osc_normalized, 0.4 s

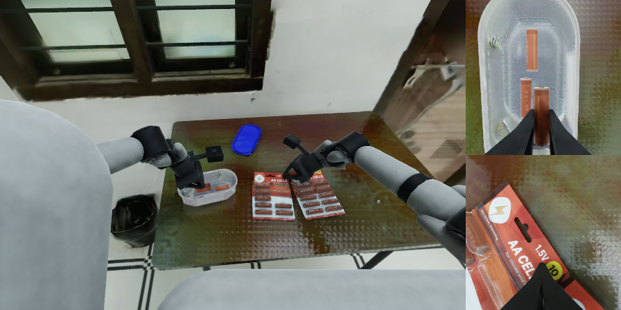R 549 -111 15, 15 61 -78, 77 -56 -30, 0. L 474 159 66, 9 -35 -93, -96 -27 0, 13. Base. Camera 64 61 613, 70 0 -72, 0 -100 0

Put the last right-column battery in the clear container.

[0.031, 0.021, 0.051, -0.006, 0.018, -0.004, 1.00, -0.028, -0.009, -0.209, 0.015, 0.030, 0.004, 1.00, 0.000, 0.000, 0.000]
